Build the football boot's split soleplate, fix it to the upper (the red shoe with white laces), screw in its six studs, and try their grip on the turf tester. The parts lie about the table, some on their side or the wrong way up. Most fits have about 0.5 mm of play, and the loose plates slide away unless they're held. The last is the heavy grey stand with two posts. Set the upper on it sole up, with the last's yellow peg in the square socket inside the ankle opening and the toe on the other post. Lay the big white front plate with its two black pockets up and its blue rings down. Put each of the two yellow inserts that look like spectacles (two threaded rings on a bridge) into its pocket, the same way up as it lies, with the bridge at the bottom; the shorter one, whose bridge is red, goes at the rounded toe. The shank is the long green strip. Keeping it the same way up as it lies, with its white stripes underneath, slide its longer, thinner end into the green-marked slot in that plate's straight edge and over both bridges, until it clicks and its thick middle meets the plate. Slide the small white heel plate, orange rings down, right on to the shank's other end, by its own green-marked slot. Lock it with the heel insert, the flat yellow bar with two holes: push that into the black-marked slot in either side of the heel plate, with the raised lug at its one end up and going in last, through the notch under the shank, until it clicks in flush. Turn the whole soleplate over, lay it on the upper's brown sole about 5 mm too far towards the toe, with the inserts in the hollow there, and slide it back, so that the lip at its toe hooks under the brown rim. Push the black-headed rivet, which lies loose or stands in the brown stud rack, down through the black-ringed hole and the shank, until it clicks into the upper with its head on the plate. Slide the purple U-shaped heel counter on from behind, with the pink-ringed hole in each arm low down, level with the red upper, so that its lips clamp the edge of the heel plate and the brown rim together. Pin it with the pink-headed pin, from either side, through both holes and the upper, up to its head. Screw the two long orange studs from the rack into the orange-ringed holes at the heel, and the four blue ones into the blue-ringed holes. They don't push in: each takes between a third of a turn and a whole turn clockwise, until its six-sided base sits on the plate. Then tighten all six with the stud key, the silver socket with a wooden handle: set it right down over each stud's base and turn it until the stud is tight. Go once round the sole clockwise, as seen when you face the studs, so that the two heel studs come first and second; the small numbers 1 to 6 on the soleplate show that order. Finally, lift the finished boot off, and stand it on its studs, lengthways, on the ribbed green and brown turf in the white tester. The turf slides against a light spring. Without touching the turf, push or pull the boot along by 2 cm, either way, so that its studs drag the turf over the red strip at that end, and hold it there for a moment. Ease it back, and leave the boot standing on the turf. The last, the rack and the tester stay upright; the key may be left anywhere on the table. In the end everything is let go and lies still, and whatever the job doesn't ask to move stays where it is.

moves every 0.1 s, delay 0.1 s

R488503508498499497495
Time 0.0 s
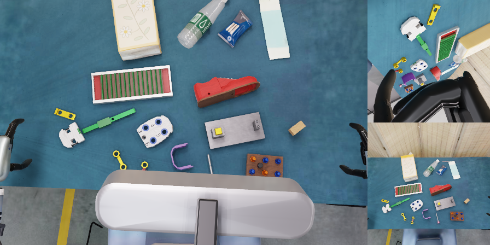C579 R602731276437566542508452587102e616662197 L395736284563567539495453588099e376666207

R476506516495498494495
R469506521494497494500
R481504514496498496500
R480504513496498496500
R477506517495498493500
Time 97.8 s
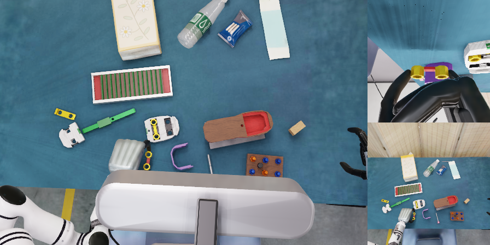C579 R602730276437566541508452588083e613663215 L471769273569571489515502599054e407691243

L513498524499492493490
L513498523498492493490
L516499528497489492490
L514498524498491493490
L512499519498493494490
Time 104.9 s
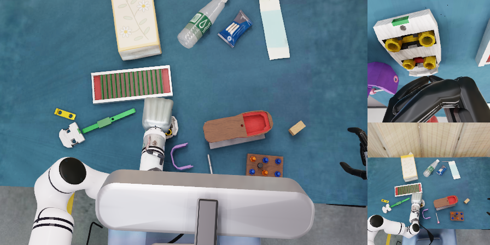C579 R602730276437566541508452588084e613663215 L486772304550587496508500600000e439685258

L500509499
L501510499
L501509499e507503499
L501508499e507502499
L501507499
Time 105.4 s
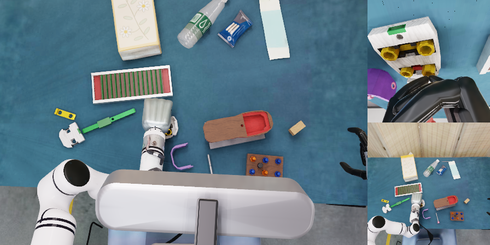C579 R602730276437566541508452588084e613663215 L486775305550587496508500600000e440687257

L501508499
L501505498
L501503498
L501495499
L501488499
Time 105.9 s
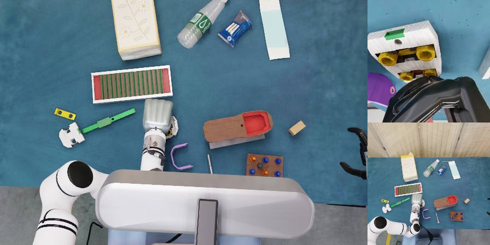C579 R602730276437566541508452588084e613663215 L486777304549587496508500600000e441687256

L500483501
L500483501
L500490501
L500497501
hold
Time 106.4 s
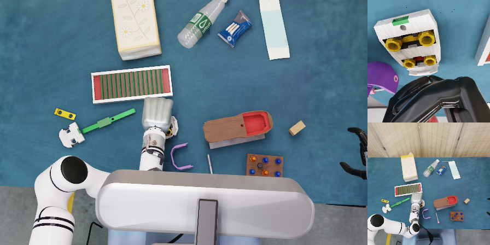C579 R602730276437566541508452588084e613663215 L486771304550587496508500600000e439683259

hold
R487498493499500497500 L496492499500499500500
R474495486497500494500 L493484499500498499500
R467492483496499495500 L490479501501497499500
R479493490498499497500 L493486501
R477499496498499499500 L483496499500496499514
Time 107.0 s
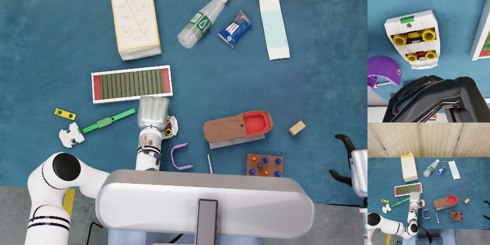C579 R592729271442572538504456590084e613661216 L484766304550586498506499600000e436681260

R469504499496498498500e500500500 L472502498500493497509
R461506499495498499500e499503502 L463503498501491497505
R475503499497499499500 L475502499501494499500
R475506503497499501500 L476502498501495499510
R470509506496498500500 L472502498501493497510
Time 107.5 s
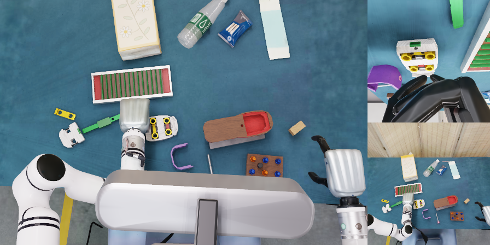C579 R579731271444576533501461592084e612662218 L472766304554584504495499600006e429681259

R463511507496498501500 L464503498500492498507
R475508505497499501500 L476501499500495498500
R475509505497499502500 L476501499501494498511
R472511508496498500500 L472502498501493497511
R464513508495498501500 L465504497500492498507
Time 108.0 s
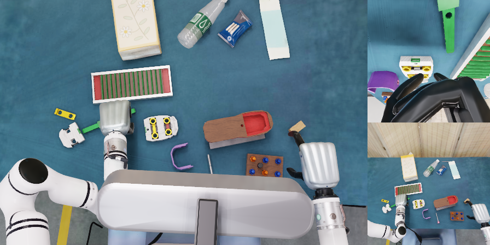C579 R567735274444578528499466594084e609667223 L460767303557582510484499599015e421681257

R475509506497499501500 L475502498500495499500
R475509506497499502500 L477502498501495498512
R472512509496498501500 L472502498501493497512
R464513509496498502500 L465504497500491498507
R476509506497499501500 L477502499500494498500
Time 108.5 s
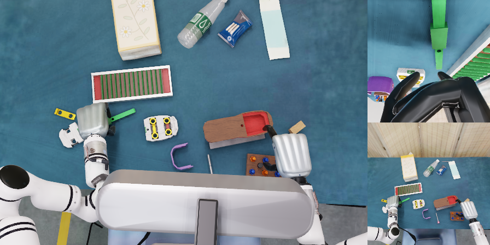C579 R553740278442579521496472596084e603674231 L445768303559579518472499596026e412681253

R476509506497499501500 L483506499500496499507
R471512509496498500500 L483510500501496499507
R464514509495497502500 L481514499500495498505
R476509506497499501500e488510507 L489511499500497499500
R476509506497499501500 L496505499
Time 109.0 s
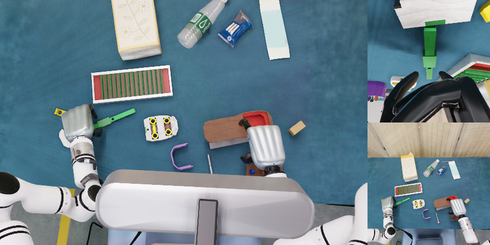C579 R538746283440579514494478597084e594680238 L434772303559577525462499592030e407683249

R471512508496499501500
R465514509496498501500
R475509506497498501500
R476509505497498501500
R472512508496499500500
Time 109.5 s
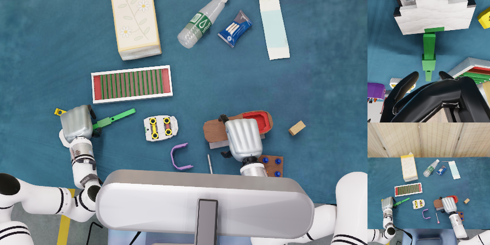C579 R525751288439579509492483598084e586684243 L433773302559577525461499592030e407683249

R464514508495498501500
R474509506497498501500
R475509505497498501500
R471512508496499501500
R464513508495498501500
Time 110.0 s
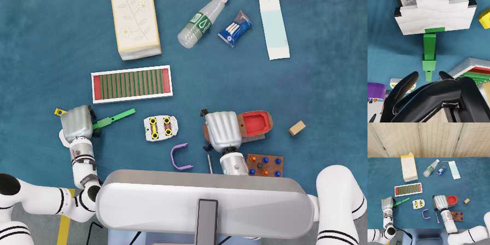C579 R512757292438578503490489599084e577687247 L433773302559577525462499592030e407684249

R475509505496498501500
R475509504497498501500
R472512507496499500500
R467512506496498501500
R475509505497498501500
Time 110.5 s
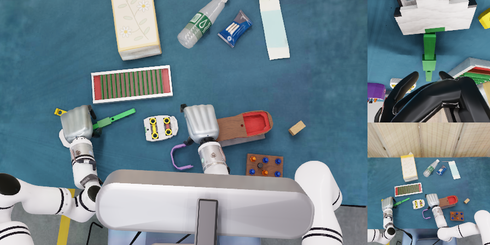C579 R498762297437578496488495599084e566689250 L433773302559577525462499592030e407684249

R481510502497499501500
R484510501
R486510500498499500500
R489508500
R492506501
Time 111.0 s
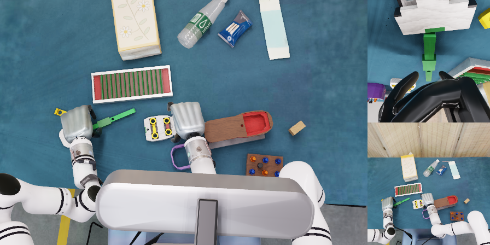C579 R490767299437577493487498599084e559691250 L433773302559577525462499592030e407684249

R492506500499499501500e491497502
R493505500e491496503
R494505500
R495505501
R494505498
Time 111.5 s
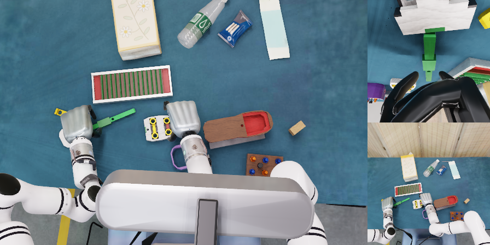C579 R487769300436577492486499599084e555690250 L433773302559577525462499592030e407684249

R496502499
R498500499e497496502
hold
hold
hold
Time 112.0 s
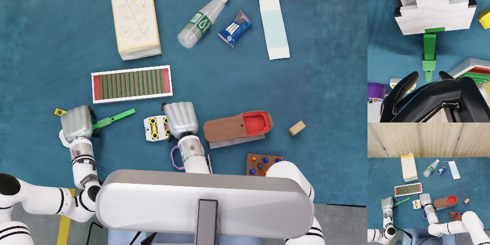C579 R485770299436576491486499599084e554690251 L433773302559577525462499592030e407684249

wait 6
R498508500499500500500
R497514500
R495516497
R495513496
R496507497e492499500
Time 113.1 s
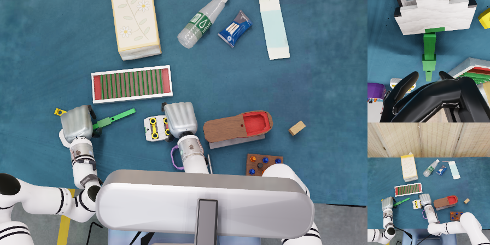C579 R485775300436577491486500599084e552692249 L433773302559577525462499592030e407684249

R497506497e492497501
R498507499
R498508499
R496509497
R496508498
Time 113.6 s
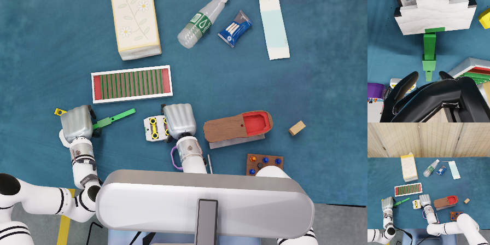C579 R485778300436577491486500599084e549693249 L433773302559577525462499592030e407684249

R497505498499500500485
R497502497499499500485e494495502
R498501498499499500474e494494503
R500500499500500499482
R500500499500500500484
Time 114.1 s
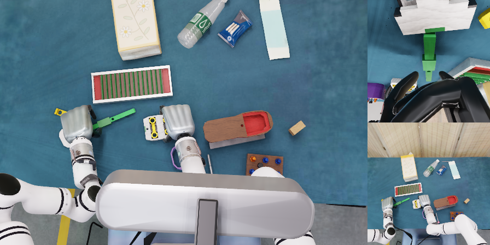C579 R484779300436576491486501599073e546692249 L433773302559577525462499592030e407684249

R500501499500500500484
R499501499500500500484
hold
hold
hold
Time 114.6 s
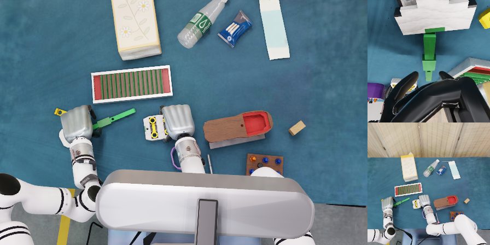C579 R484779300436577491486500599073e546692249 L433773302559577525462499592030e407684249

hold
R500487500
R500474500
R496473514501496501490
R493483521501493500490
R492489518501493500490
R491493514501494500490
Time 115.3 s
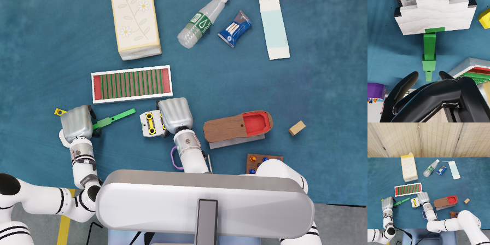C579 R481772303437577486479501598073e549686253 L433773302559577525462499592030e407684249

R493496513501494500490
R494497512501495500490
R496498510501496500490
R496498509501496500490
R497498508500496500490e496493502
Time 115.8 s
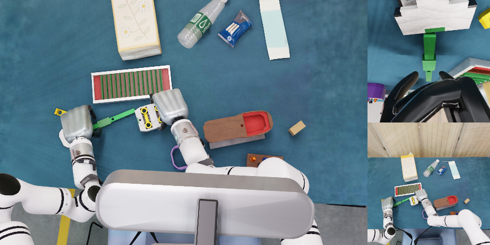C579 R478771307439577480471501596073e548684254 L433773302559577525462499592031e407684249

R497497509500497500490e496493502
R497497509501497500490
R498498506
R499498503
R500499501
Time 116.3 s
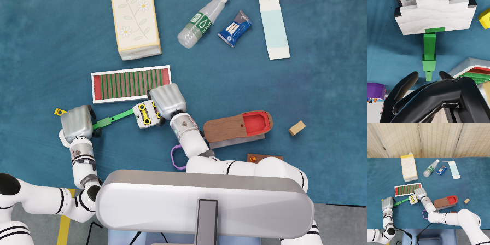C579 R477771310440577478466501594073e548682254 L433773302559577525462499592031e407684249

hold
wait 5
L502505501
L503510502499501499500
L505512501
L502508501
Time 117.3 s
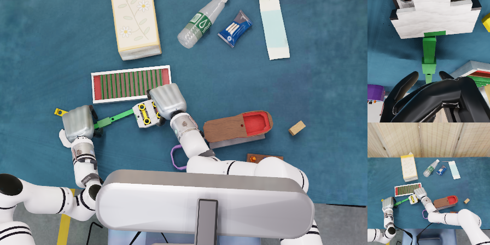C579 R477771310439576478466501594073e548682254 L434775303559577525462500592031e408685249

L502507500
L502506501
L503507500
L503508500
L502505500
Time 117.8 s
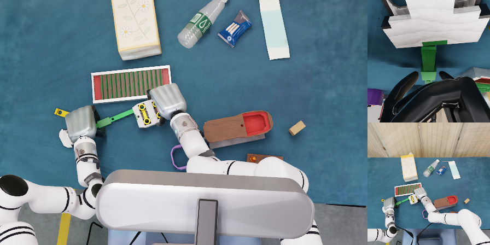C579 R477771310439576478466501594073e548682254 L435779303560577524462500593031e410687248

L501503500500500500485
L500501500500500500485
L501502500500500500474
L501502500500500500482
L501502500500500500483
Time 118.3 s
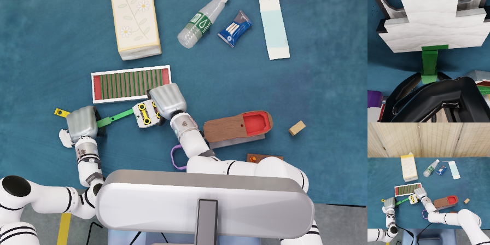C579 R477771310439576478466501594073e548682254 L435780304559577525462500593021e411688248

L501501499499500500483
L501501498499500500483
L501501498
L501502499
L500501499
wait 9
L500488499
L500475499
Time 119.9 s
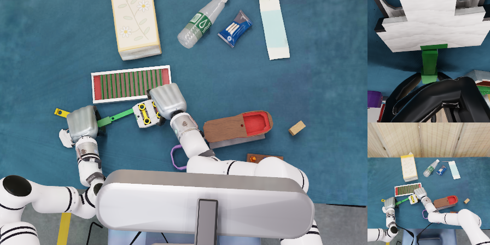C579 R477771310439576478466501594073e548682254 L435779303559577524462501593021e410688248

L496474498502501500490
L492481496504501500490
L491489492503501501490
L492490496503501501490
L494491498
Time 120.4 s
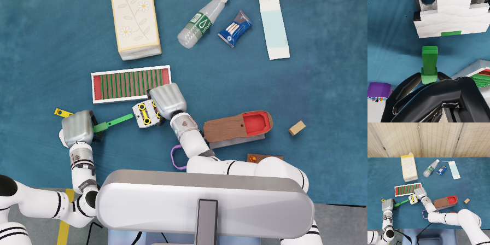C579 R477771310439576478466501594073e548682254 L434773298560577522464502593021e406683248

L494492499502501501490
L499493500
L502494501503501501490
L505495501503501501490
L505496501
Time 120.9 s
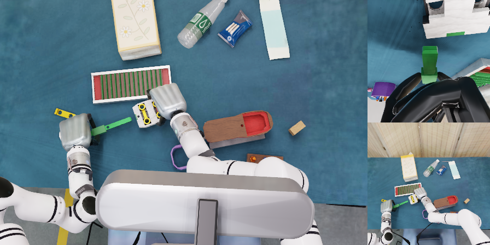C579 R477771310439576478466501594073e548682254 L433772295560577521465501594021e404682247

L502495503
L500495504
L500496505
L499496505
L499495505
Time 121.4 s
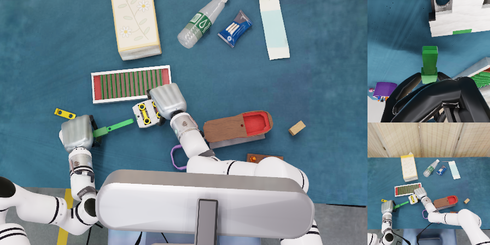C579 R477771310439576478466501594073e548682254 L435772295560577521466501594021e405683247

L500496504
L500498503
L500499502
hold
hold
